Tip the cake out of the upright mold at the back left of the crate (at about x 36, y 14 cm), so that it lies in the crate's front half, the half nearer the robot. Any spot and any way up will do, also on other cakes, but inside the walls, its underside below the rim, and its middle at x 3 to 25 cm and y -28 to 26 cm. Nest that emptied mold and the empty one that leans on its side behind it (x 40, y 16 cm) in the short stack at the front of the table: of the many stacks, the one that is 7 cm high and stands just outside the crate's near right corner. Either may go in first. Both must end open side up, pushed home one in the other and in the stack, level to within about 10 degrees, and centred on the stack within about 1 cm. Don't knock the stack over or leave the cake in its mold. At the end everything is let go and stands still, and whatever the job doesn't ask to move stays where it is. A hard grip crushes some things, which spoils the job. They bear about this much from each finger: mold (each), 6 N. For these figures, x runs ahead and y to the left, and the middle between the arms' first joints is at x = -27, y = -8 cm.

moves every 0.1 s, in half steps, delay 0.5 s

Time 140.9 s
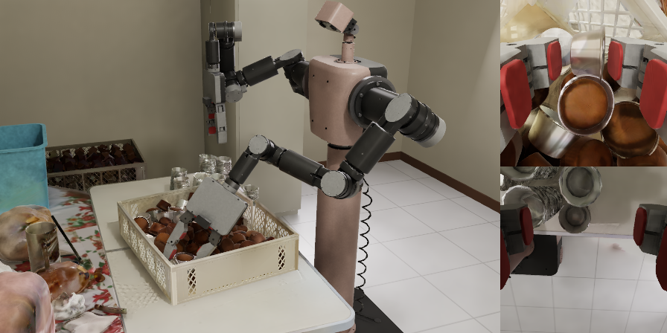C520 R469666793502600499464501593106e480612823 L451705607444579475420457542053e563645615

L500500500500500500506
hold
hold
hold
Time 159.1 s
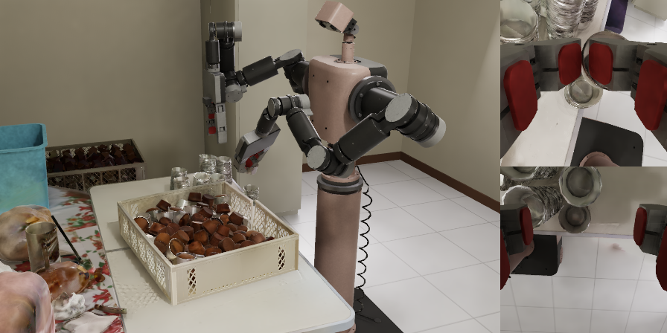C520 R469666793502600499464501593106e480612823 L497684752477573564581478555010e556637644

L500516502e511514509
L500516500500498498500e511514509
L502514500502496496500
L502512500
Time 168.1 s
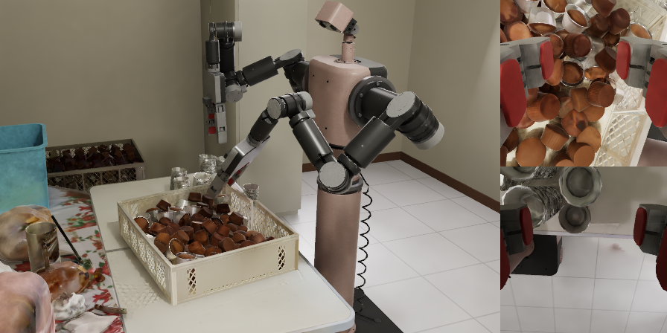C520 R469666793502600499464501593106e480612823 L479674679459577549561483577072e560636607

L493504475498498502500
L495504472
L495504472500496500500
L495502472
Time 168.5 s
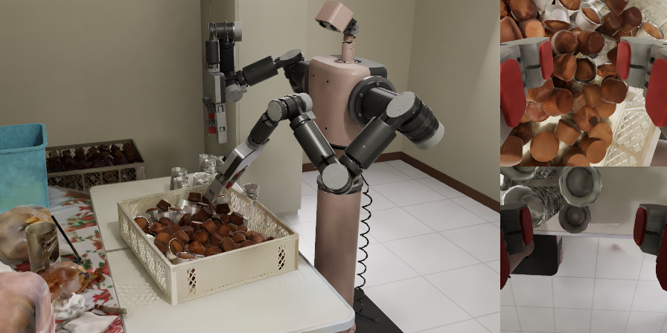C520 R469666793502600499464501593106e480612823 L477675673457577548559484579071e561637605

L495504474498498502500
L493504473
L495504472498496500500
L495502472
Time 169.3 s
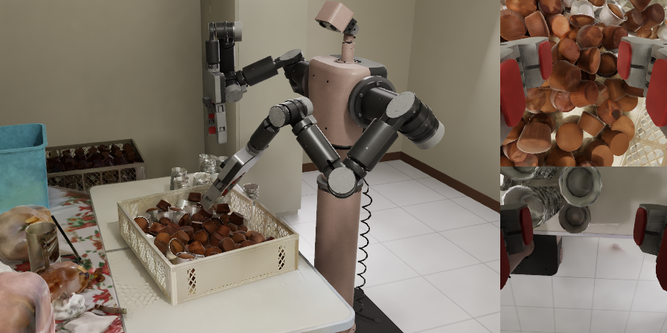C520 R469666793502600499464501593106e480612823 L475677661454577545556486581074e564638600

L495502472
L495504472498498500500
L493504473498496500500
L495504474
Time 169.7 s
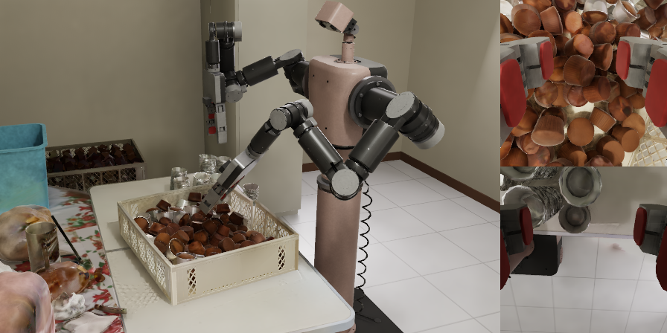C520 R469666793502600499464501593106e480612823 L474677656452576543554487583071e566638598

L495504472500498502500
L495504472500496502500
L495504472
L495504472498498500500
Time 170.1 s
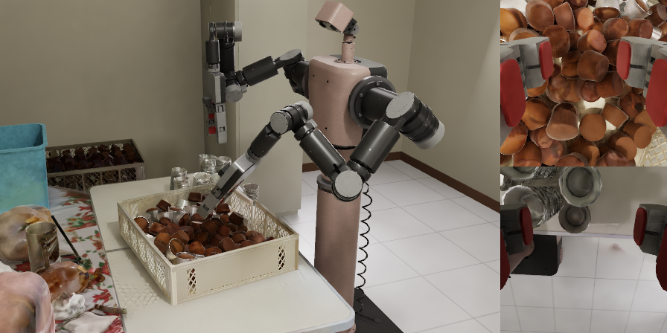C520 R469666793502600499464501593106e480612823 L473679650451577542553488584071e568638596

L495504472498496502500
L493504473
L495504474498498500500
L495502474498496500500
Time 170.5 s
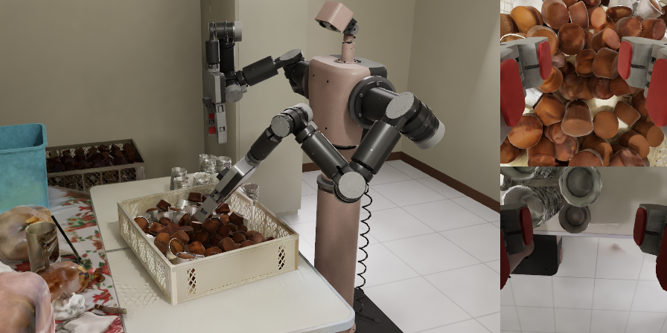C520 R469666793502600499464501593106e480612823 L471679644449576540552489585074e569638594

L495504472
L495506472498498502500
L495504472
L495504472500496502500
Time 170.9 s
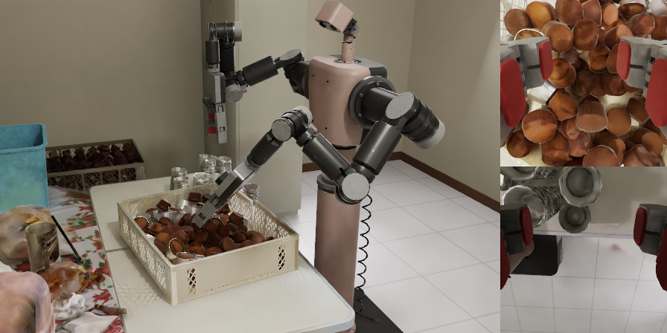C520 R469666793502600499464501593106e480612823 L470681638448576539550490586073e571639592

L493504473
L495506474498498500500
L495504474
L493508477500498500500
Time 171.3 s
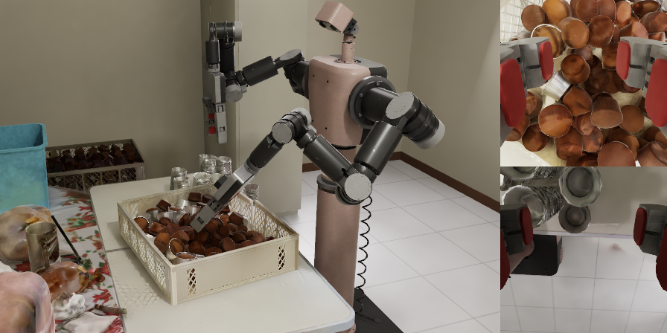C520 R469666793502600499464501593106e480612823 L469681632447576537548492587071e572638591

L492512479
L494516479498498502500
L494514479
L494514483
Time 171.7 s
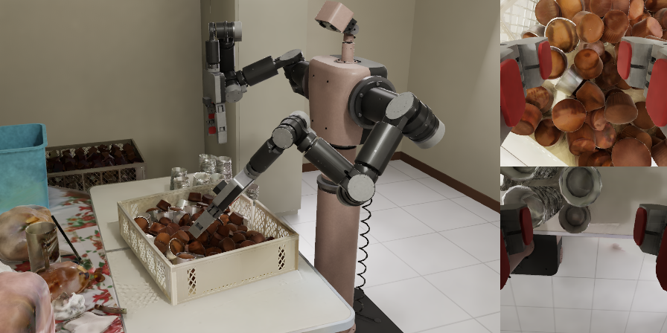C520 R469666793502600499464501593106e480612823 L468683627446576535547493588073e574638590

L494512483500498500500
L494510485
L494510487
L497506490
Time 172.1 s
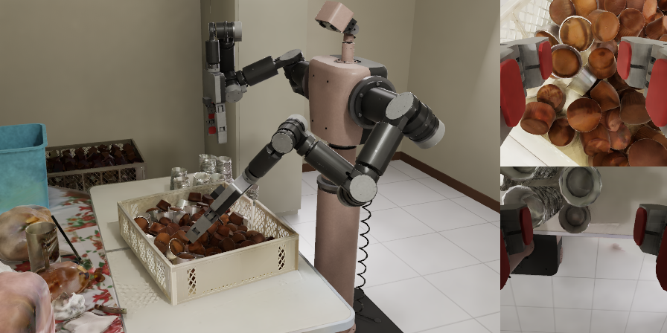C520 R469666793502600499464501593106e480612823 L466685622444576534546494589073e575638589

L497508492
L495510494
L495510494
L498508496
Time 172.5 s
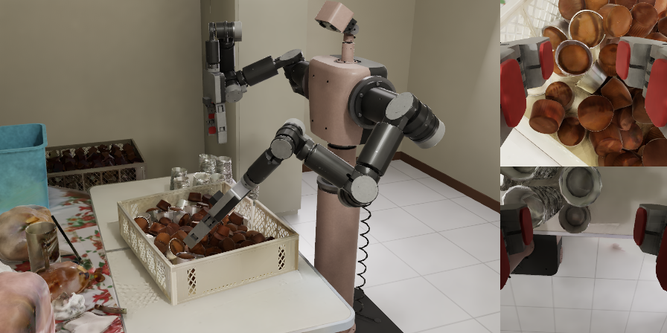C520 R469666793502600499464501593106e480612823 L465688618444576533545494589071e575639588

L498506496
L498508496
L498506496
L498506496
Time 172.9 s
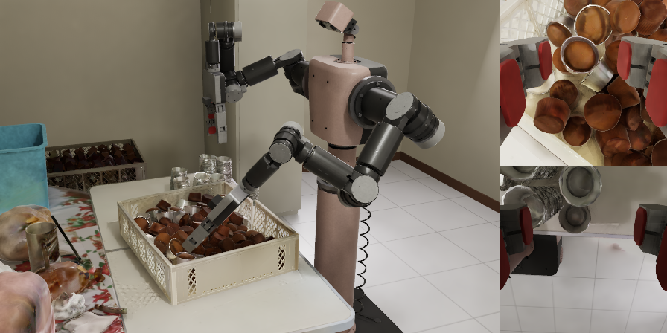C520 R469666793502600499464501593106e480612823 L464690617444576533545494589072e575639588

L498504498
L498504498
L498504498
L498504498
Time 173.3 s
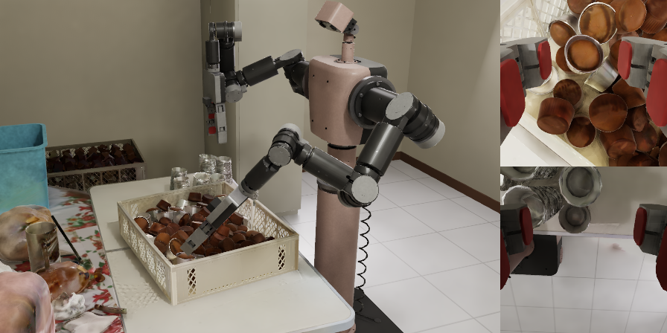C520 R469666793502600499464501593106e480612823 L464691615444576533545495589074e575639588

L498504498
L498504498
L500504498
L500502498
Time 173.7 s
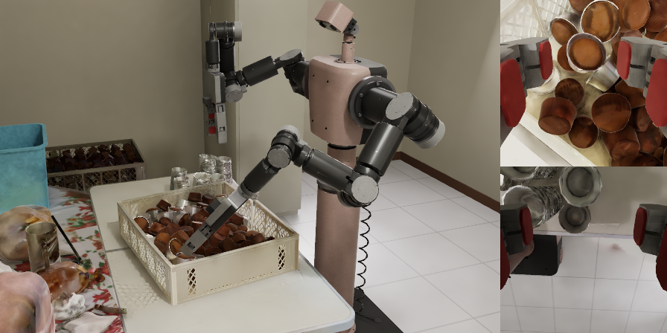C520 R469666793502600499464501593106e480612823 L463692615444576533545495589073e575639588

L498502498
L498504498500498500500
L498504498
L500504498
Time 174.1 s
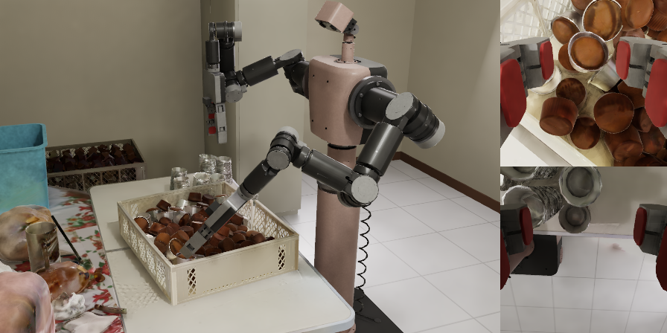C520 R469666793502600499464501593106e480612823 L463693615444576533545495589071e575639588

L500502498
hold
hold
hold
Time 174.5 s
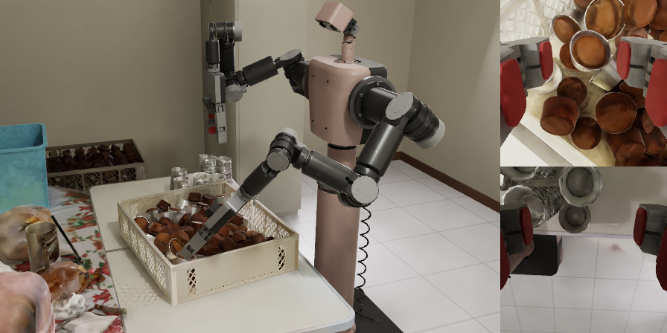C520 R469666793502600499464501593106e480612823 L462694614444576533544494590071e575639589

hold
hold
hold
hold
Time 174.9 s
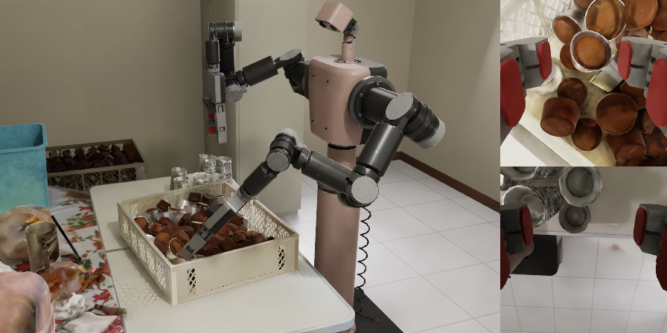C520 R469666793502600499464501593106e480612823 L462694614443576533544494590073e575639589

hold
L498500502500500500495
L496500502500500500495
L496502502500500500495
